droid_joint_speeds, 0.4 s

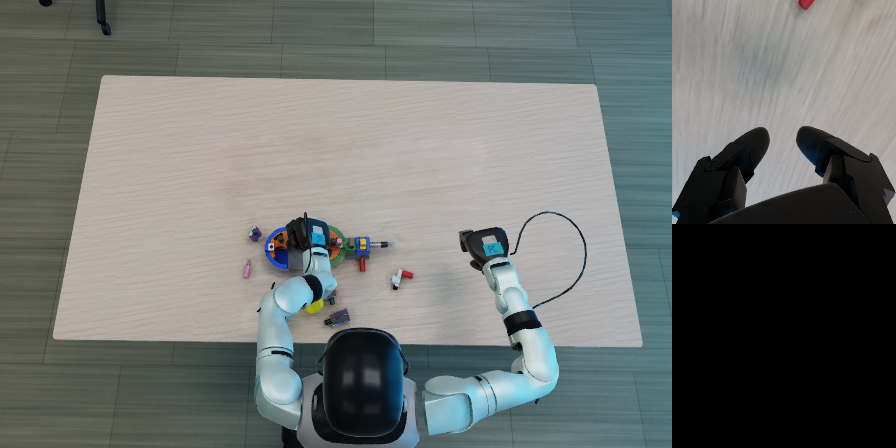R joints -37 -78 39 7 -16 0 2, 320 -264 147, 1 1 -100, 90 44 2, 23, tips -11 66 126, -10 97 124, -47 42 56. L joints -77 20 -110 36 -3 65 14, 376 145 51, 12 48 -87, 97 -25 -1, 0, tips 8 77 122, 8 83 125, 46 40 54. Camera 59 57 1200, 30 0 -95, 3 -100 1

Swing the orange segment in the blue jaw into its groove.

[0.00, 0.00, 0.00, 0.00, 0.00, 0.00, 0.00, 0.70, 0.000, 0.000, 0.000, 0.000, 0.000, 0.000, 0.000, 0.000, 0.000, 0.00, 0.03, 0.00, 0.09, 0.00, -0.13, 0.01, 1.00, 0.000, 0.000, 0.000, 0.000, 0.000, 0.000, 0.000, 0.000, 0.000]
